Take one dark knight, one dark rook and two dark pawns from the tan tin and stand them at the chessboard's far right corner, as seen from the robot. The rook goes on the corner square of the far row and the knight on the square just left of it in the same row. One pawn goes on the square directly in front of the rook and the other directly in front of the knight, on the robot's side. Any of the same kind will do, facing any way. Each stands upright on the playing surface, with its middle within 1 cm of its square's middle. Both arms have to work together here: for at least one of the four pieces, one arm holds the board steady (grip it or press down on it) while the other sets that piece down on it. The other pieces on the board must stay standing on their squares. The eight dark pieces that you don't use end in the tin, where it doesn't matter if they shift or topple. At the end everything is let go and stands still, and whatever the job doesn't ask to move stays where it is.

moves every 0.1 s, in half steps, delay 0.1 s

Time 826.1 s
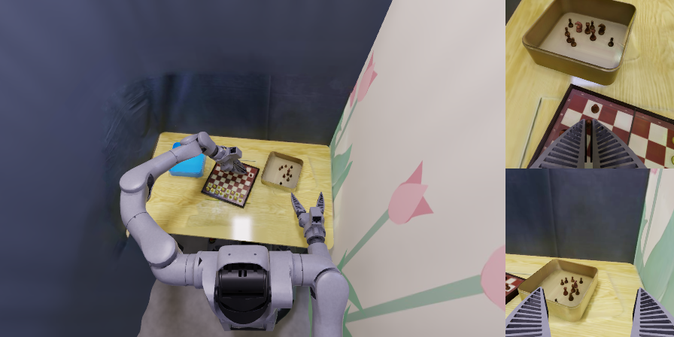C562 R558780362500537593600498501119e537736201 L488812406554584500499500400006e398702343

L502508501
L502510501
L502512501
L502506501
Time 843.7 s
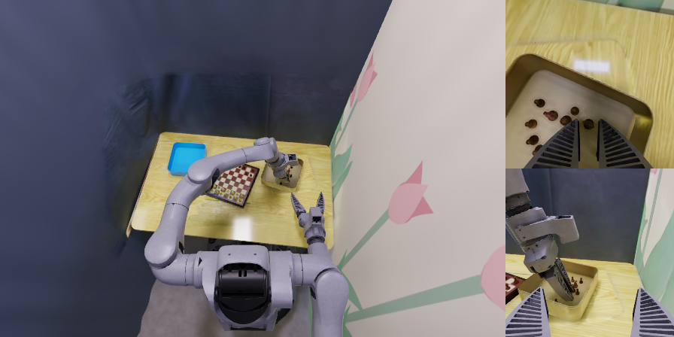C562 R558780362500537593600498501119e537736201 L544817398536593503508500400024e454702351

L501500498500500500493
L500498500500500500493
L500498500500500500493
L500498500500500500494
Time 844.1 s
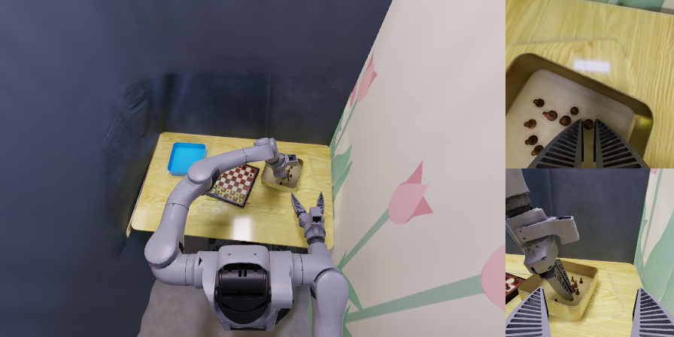C562 R558780362500537593600498501119e537736201 L544818398535593503508500400015e454703351

L500498500500500500495
L500500500500500500495
R477508509497500500471 L499484502500500500507
R452514517494498500471 L499470502
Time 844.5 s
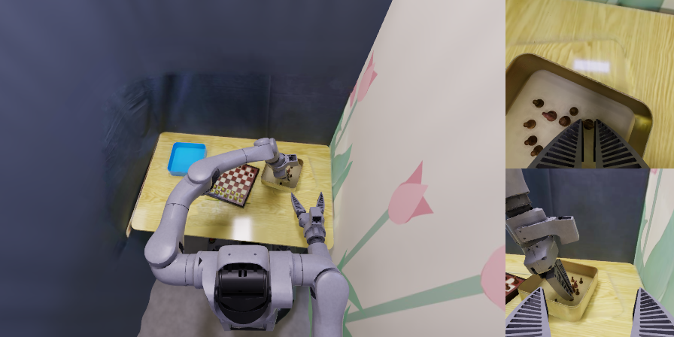C562 R557780362500538593600498501110e537737201 L544817398535593503508500400014e454702351

R437514525496498499460 L499458502
R435514527497498500473 L497454500
R437514525497496500490 L496454502
R438516526496498499473 L478456505500504500500
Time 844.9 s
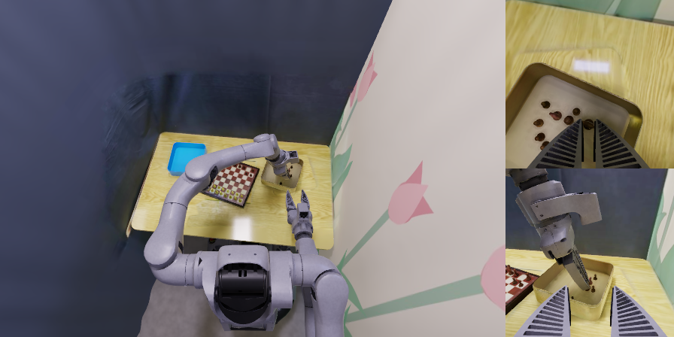C562 R545784366499541591600498502058e539743204 L544809398535593503508500400014e452698352

R436516529494498500471 L461458509
R436514529494498500489 L452460517500504500500
R439514529496498499474 L445476519
R439514529496498499471 L439488522500504500500
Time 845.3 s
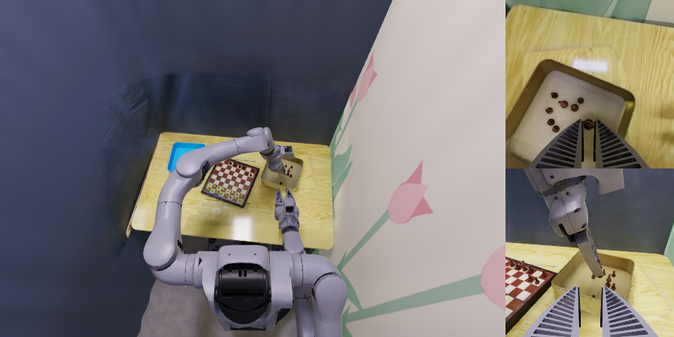C562 R531788370497546589600499504019e538752211 L537801400535593501505499400014e445693353

R439514529496498499491 L437496522500506500500
R439514529496498499500 L437496522
R437516531496498499500 L435498521502504501500
R463506521e481518529 L459500515e474490499
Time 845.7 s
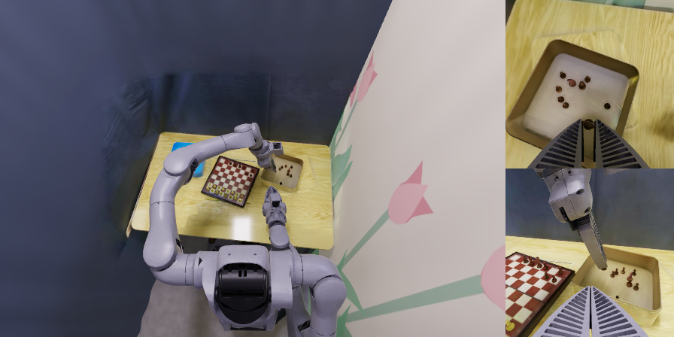C562 R518792375496549587600498506000e534759219 L524801403535594500501499400014e436691353

R465506520499500502500e480514527 L464498514501502498500
R474506512e493514520 L476498506e480494499
R488500505e508514515 L485500505e493496499
Re518514510 Le503498500
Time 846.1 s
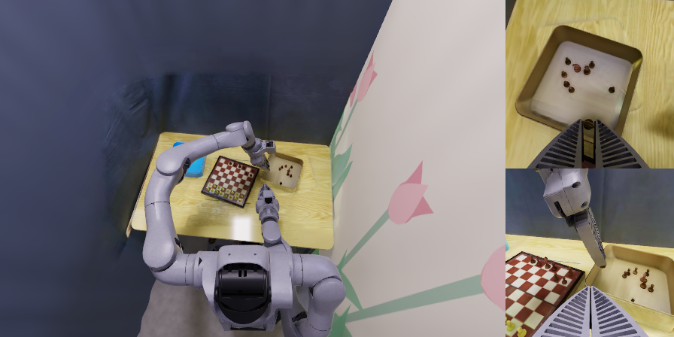C562 R512794378496550586600499506000e531763225 L518801405535594500500500400014e431689353

Re519514511 Le503502500
R474508512498498499500 L475500508500502500500
R478508513e494516526 L475500508e486498498
R486500507e506514518 L486500507e493500499
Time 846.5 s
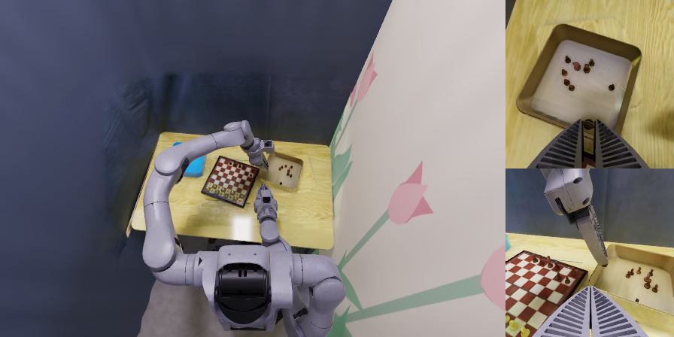C562 R510795379495551586600499506000e533765227 L516800406535593500500500400014e430689353

R496498502e515514513 Le500500500
Re521514512 Le500500500
R474508509497500500500 L475500508500504500500
R475508511e495514527 L475500508e486498498
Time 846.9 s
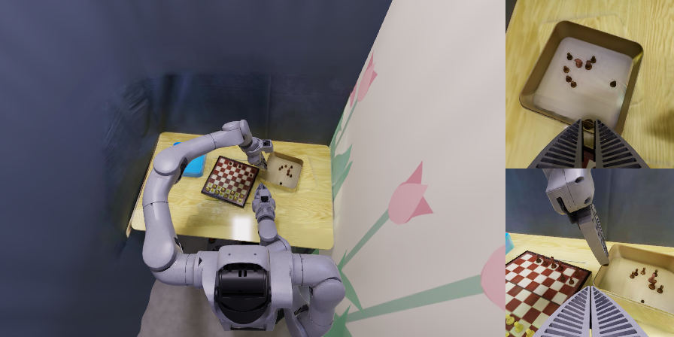C562 R508795379495551586600499507000e534767230 L514800407535594499499500400014e429689353

R485502505e510514519 L486500507e491500498
R471508509498498499500 L474500506
R472510508e498512524 L476500506e484498497
R483502504e507512519 L488500505e493498499
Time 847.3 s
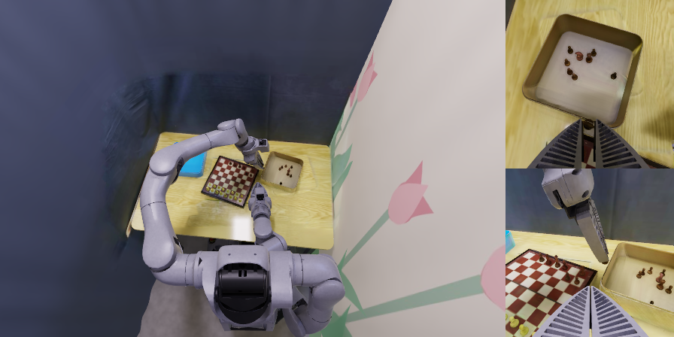C562 R503797381495553585600499506000e533769234 L509800408535594499498500400014e426688352

R472518508497498500500 L472500508500504500500
R474520506e500510521 L472500508e486498498
R485506503e509510518 L485500508e493498499
R472514508497498500500 L472500508
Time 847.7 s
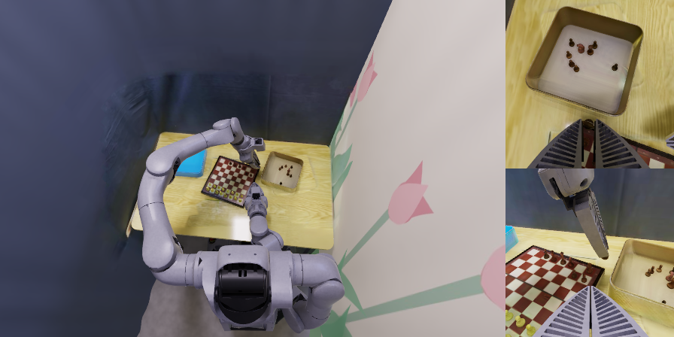C562 R500799382495554584600498507000e532771238 L505800409535594498496500400014e423688352

R475514508e501510524 L472502508e487498497
R465518510 L466500513500502500500
R479514506e503508518 L479500506e491500498
R483508504 L482500509
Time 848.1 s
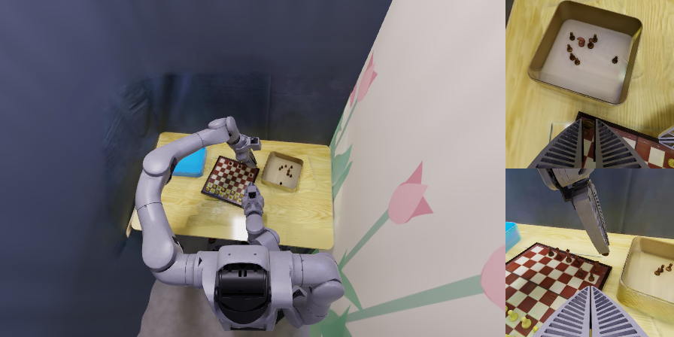C562 R495803384494555583600498508000e532772241 L501801410536593498495499400014e421688351

R486518504497500500500 L482508506
R483530501496498502500 L475514508500502500500
R486530501 L474516506
R493526502497500500500 L479516503500502500500
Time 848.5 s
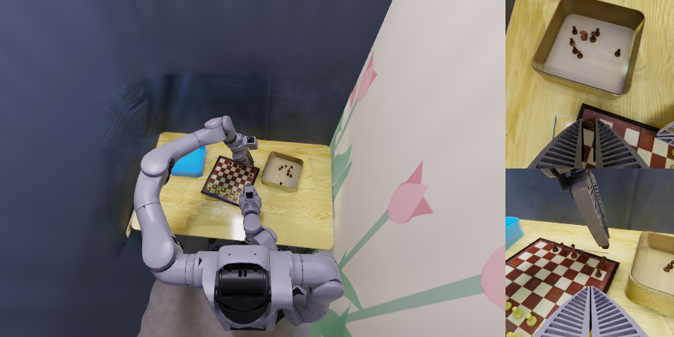C562 R492807385493556583600499509000e531773242 L497802412536593498494500400014e420688351

R496524502 L485514503
R497518503 L486512501
R497514503 L487510502
R497512503497500500500 L489510501
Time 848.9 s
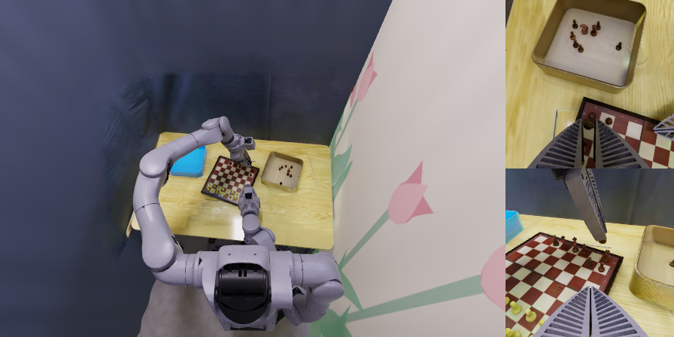C562 R491811385494557582600498509000e531773243 L494803413536593498494500400014e418689351

R499512502 L489510501499502502500
R497512500 L489510501
R497514500 L492508501
R499508502 L494508498
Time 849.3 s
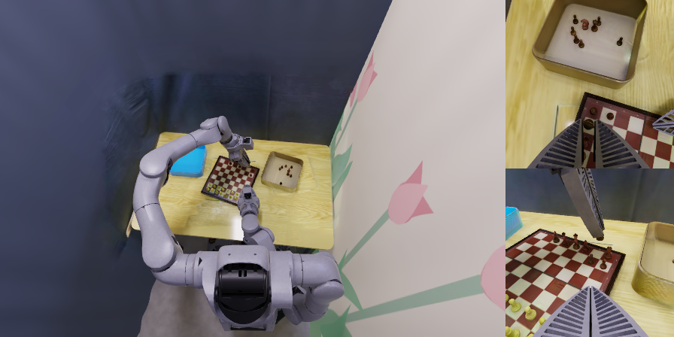C562 R490813385494558581600498509000e531773243 L492804413536593497493500400014e418690351

L497506497
L497504497
L497504497
R504502501 L497504497
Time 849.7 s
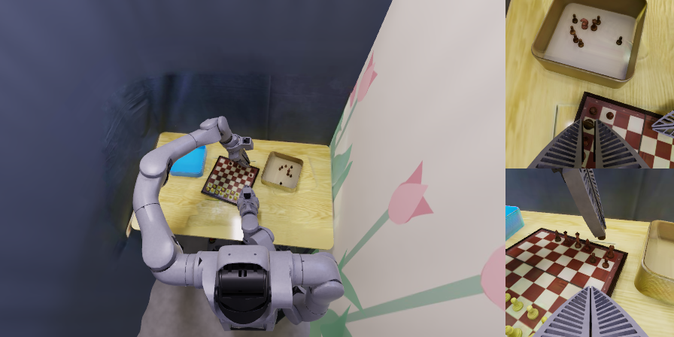C562 R490813385493558581600499509000e531773243 L492805413536593497493500400014e418690351

L498504499
hold
hold
hold
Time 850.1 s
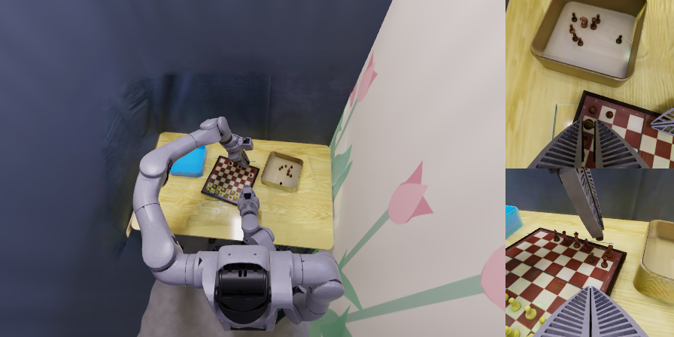C562 R490814385493558581600499509000e532773244 L492805413535594497493500400014e418690351

hold
hold
R500502500
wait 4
R500504500
R500508500
R500510500
R498508499
R497506497
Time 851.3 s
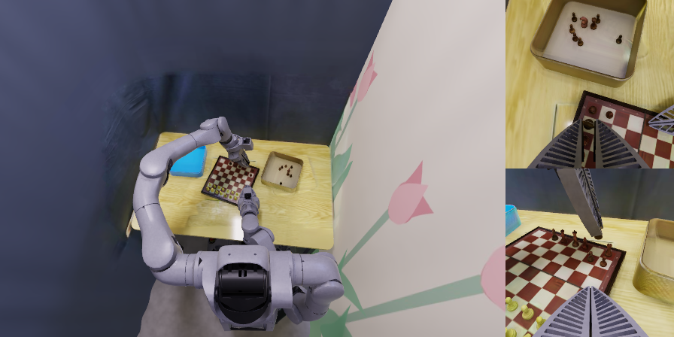C562 R491815386494558581600499508000e532773244 L492805413535594497493500400014e418690351

R498506496
R498508496
R498508496
R498508496
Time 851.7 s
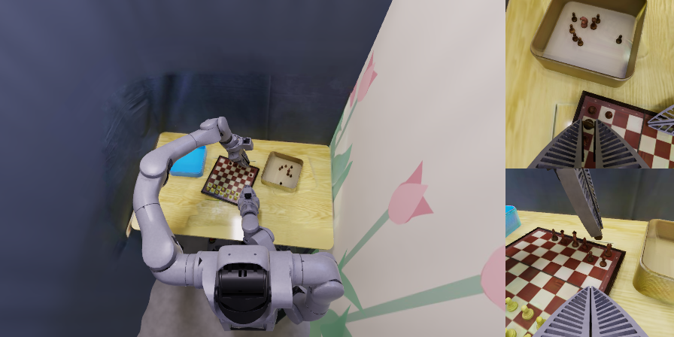C562 R491815386494557582600499508000e532773244 L492805413535594497493500400014e418690351

R497508495
R497510495
R497510495 L499514502
R498508493 L499524502
R498508493 L500522500
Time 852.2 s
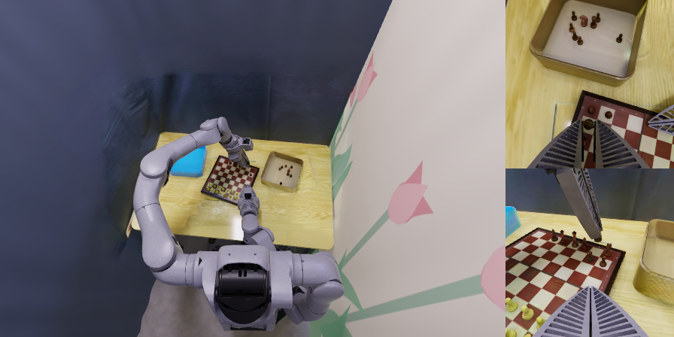C562 R491815386494557582600499508000e532773244 L492807413535594497493499400014e419691351

R498508493 L500518503
R498510493 L500516503
R498510493 L500514503
R498508493 L500512503
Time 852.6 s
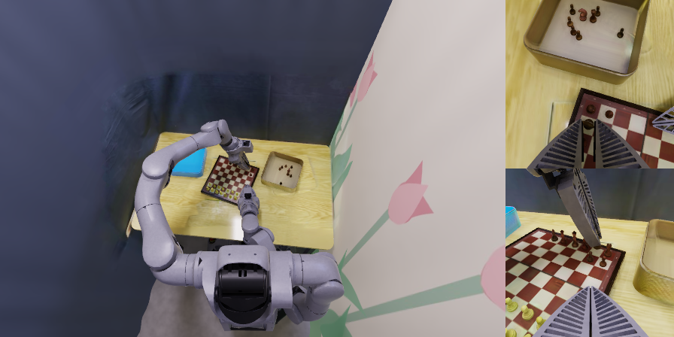C562 R491815386494557582600499508000e532773244 L492810413535594497493499400014e419693351

R498508493 L500508503
R498506493 L500508503
R498506493 L502510504
R498506493 L502510504
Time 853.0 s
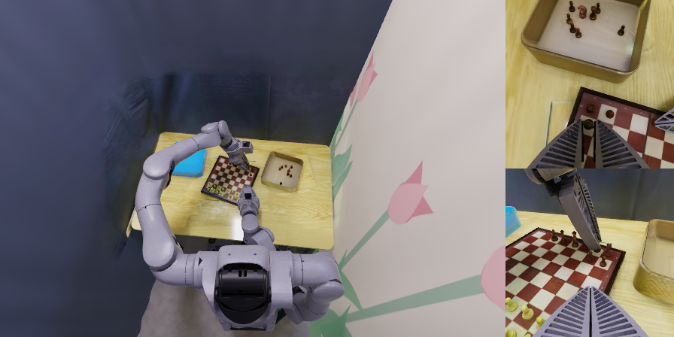C562 R491815386494557582600499508000e532773244 L492812413535594497493499400014e419694352

R497508495 L500506503
R498508496
R498508496
R498508496
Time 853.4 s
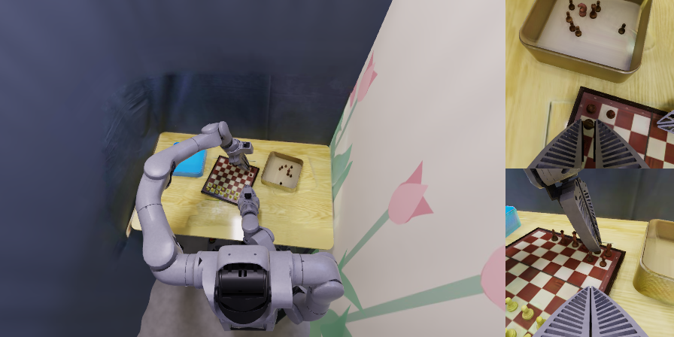C562 R491815386494557582600499508000e532773244 L492813413535594497493499400014e420695352

R498506496
R498506496
R498504496
R498504496
R498504496
R498504496 L500502500
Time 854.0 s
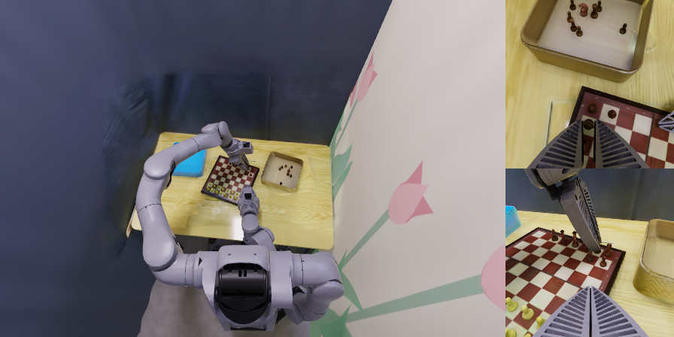C562 R491815386494557582600499508000e532773244 L492813413535594497493500400014e420695352

R498504496 L500502500500500500514
R498504496 L500502500500500500509
R498504496
R498504496
R498506496
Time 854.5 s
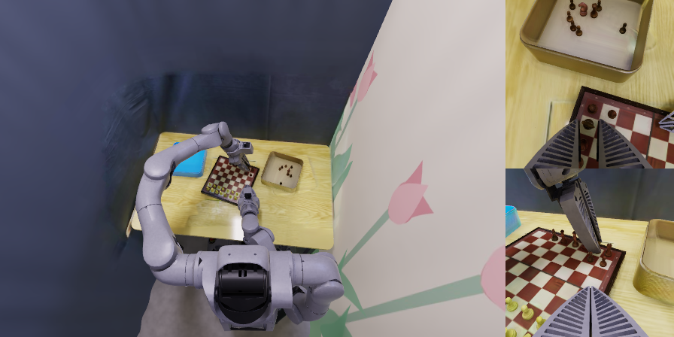C562 R491815386494557582600499508000e532773244 L492814413535593497493499400023e420695352

R498506496
R498506496 L500480500
R498506496 L500462500
R498506496 L496438502
R498506496 L494424500
R498506496 L473414504501500498527
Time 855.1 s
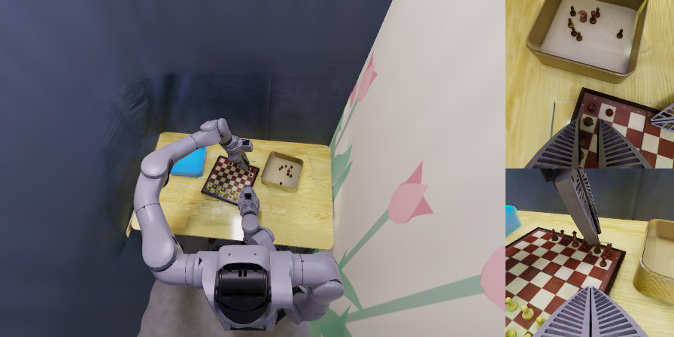C562 R491815386494557582600499508000e532773244 L491806413535594497492500400023e418691351

R498506496 L452412504500500500527
R498506496 L466444506500498500514
R498506496 L489478504
R498506496 L498496499
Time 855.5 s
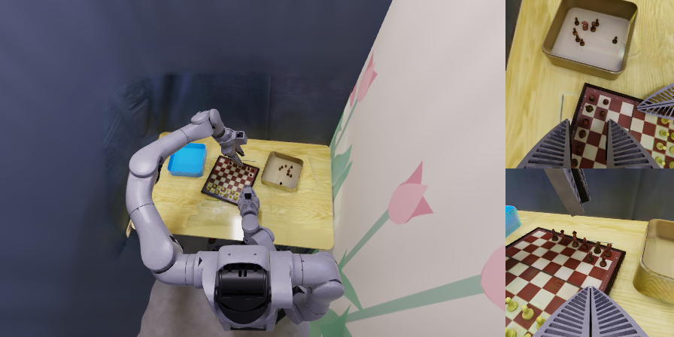C562 R491815386494557582600499508000e532773244 L485794414535594497492500400049e413684348

R498506496 L498496499
R498506496 L498496499
R498506496
R498506496
R498506496
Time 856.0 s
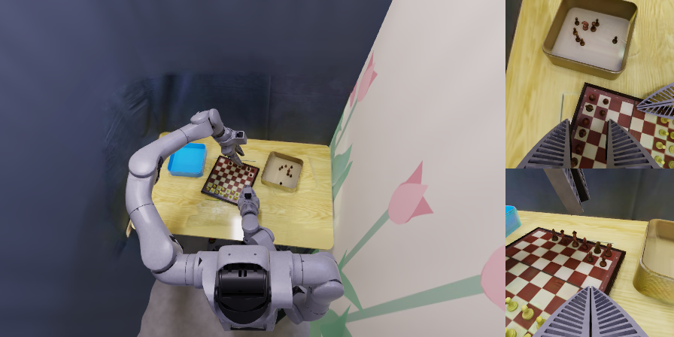C562 R491815386494557582600499509000e532773243 L485793414535594498493500400049e413683348

R498484493
R498462490500498500500
R499432467513498503500
R503418444523500504500
R505454457514500502500
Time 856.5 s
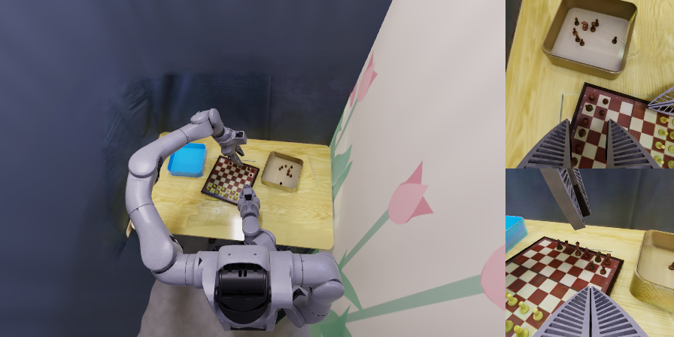C562 R491805382492553585600499509000e534772240 L485793414535594497493500400049e413683348

R503490484
R501496498
R500494500
R499494502
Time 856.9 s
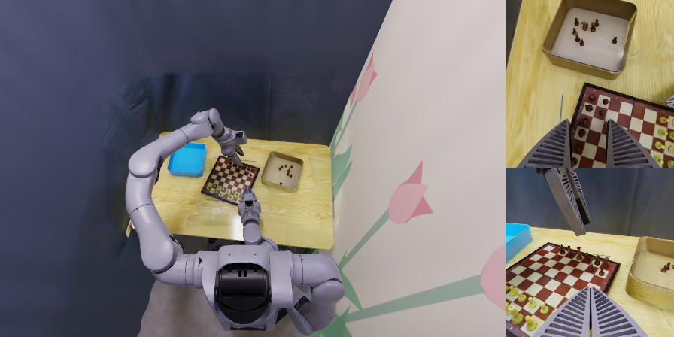C562 R491803378492550586600499510000e539771234 L485793414535594497493500400049e413683348

R499494502
R499494502
hold
hold
hold
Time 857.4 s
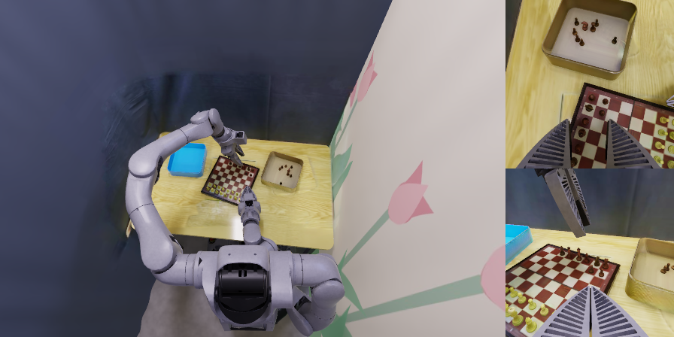C562 R491802378492550586600499510000e539771234 L485793414535594497493500400049e413683348

hold
hold
R500500500500500500540
R500500500500500500540
R500500500500500500526
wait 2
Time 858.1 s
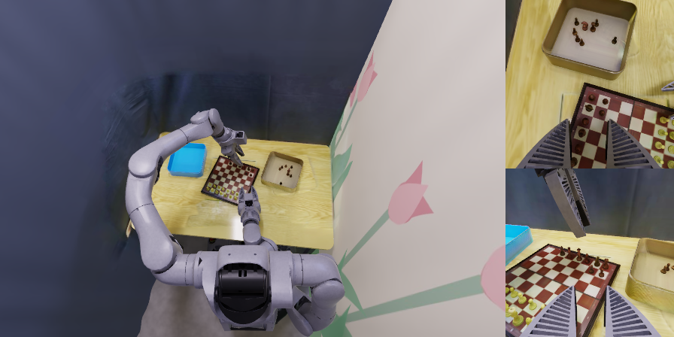C562 R491802378492550586600499510039e539771234 L485793414535594497493500400049e413683348

hold
hold
hold
hold
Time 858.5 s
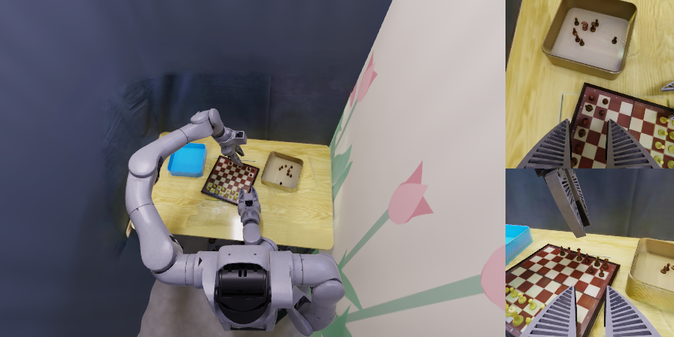C562 R491802378492550586600499510039e539771234 L485793414535594497493500400049e413683348

hold
hold
hold
hold
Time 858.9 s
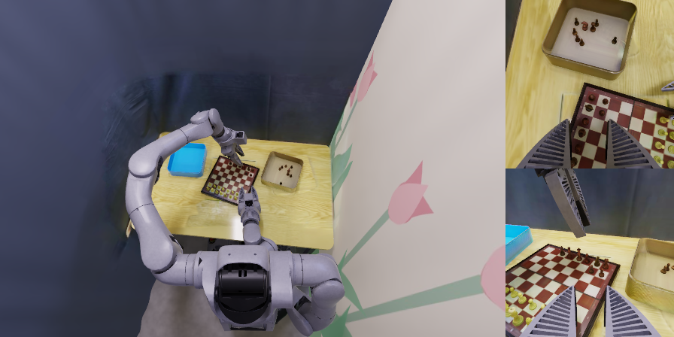C562 R491802378492550586600499510039e539771234 L485793414535594497493500400049e413683348

hold
hold
hold
hold
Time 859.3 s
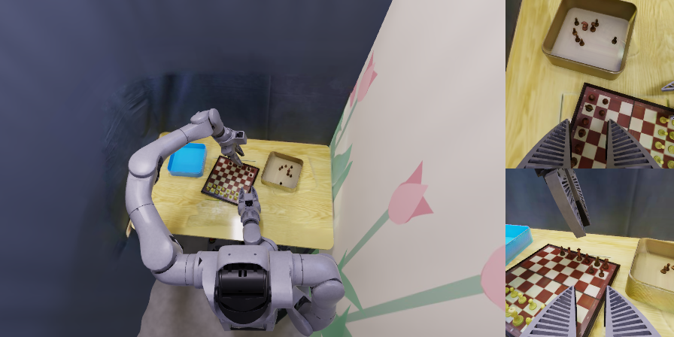C562 R491802378492550586600499510039e539771234 L485793414535594497493500400049e413683348

done
